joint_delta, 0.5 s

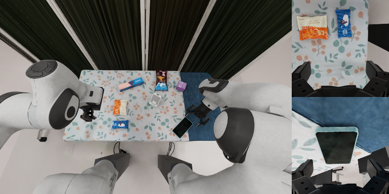R joints 3 21 -24 -131 23 106 -39, 342 -321 65, -51 47 -72, -69 -72 2, 85. L joints 0 -41 1 -154 0 113 45, 328 251 299, 0 -1 -100, -100 0 0, 85. Camera 166 -1 855, 40 1 -92, 4 -100 1

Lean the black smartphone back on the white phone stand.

R493511506495515511484500
